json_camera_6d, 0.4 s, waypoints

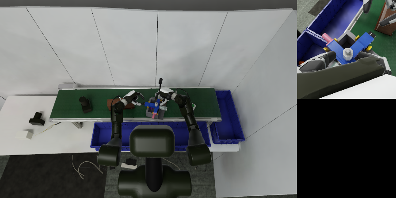R 74 21 1274, -55 67 50, -50 -74 45, 45, tips -6 116 174, -8 179 179, -15 118 112, -34 121 109, -54 124 107. L -49 20 1285, 83 45 33, 25 -83 49, 38, tips 6 124 169, 8 182 172, 20 125 109, 38 127 108, 58 129 106. Camera 1270, -2 -51 -86
{"right": {"position": [0.074, 0.021, 1.274], "rotation": [-0.671, 0.004, -0.741, -0.501, -0.739, 0.449], "gripper": 0.045, "thumb": [-0.006, 0.116, 0.174], "index": [-0.008, 0.179, 0.179], "middle": [-0.015, 0.118, 0.112], "ring": [-0.034, 0.121, 0.109], "little": [-0.054, 0.124, 0.107]}, "left": {"position": [-0.049, 0.020, 1.285], "rotation": [-0.498, 0.325, 0.804, 0.250, -0.834, 0.492], "gripper": 0.038, "thumb": [0.006, 0.124, 0.169], "index": [0.008, 0.182, 0.172], "middle": [0.020, 0.125, 0.109], "ring": [0.038, 0.127, 0.108], "little": [0.058, 0.129, 0.106]}}

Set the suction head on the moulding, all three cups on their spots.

{"right": {"position": [0.068, 0.028, 1.285], "rotation": [-0.670, 0.009, -0.742, -0.504, -0.740, 0.446], "gripper": 0.045, "thumb": [-0.006, 0.117, 0.173], "index": [-0.008, 0.178, 0.178], "middle": [-0.015, 0.118, 0.112], "ring": [-0.034, 0.121, 0.109], "little": [-0.054, 0.124, 0.107]}, "left": {"position": [-0.049, 0.019, 1.285], "rotation": [-0.493, 0.322, 0.808, 0.248, -0.839, 0.485], "gripper": 0.046, "thumb": [0.006, 0.124, 0.169], "index": [0.008, 0.182, 0.172], "middle": [0.020, 0.125, 0.109], "ring": [0.038, 0.127, 0.108], "little": [0.058, 0.129, 0.106]}}
